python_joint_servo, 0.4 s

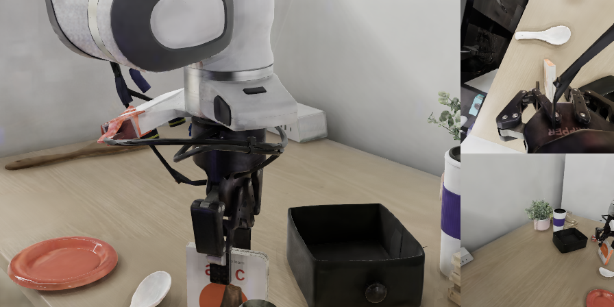R joints -2 13 -2 -137 0 150 56, 502 -35 85, 0 0 -100, 87 50 0, 55. Camera 103 -537 426, 59 74 -32, 78 -62 0
arm.servo_j([-0.039, 0.223, -0.028, -2.392, -0.007, 2.622, 0.970])
arm.gripper.move(0.055)

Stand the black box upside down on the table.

arm.servo_j([-0.040, 0.214, -0.027, -2.395, 0.000, 2.618, 0.964])
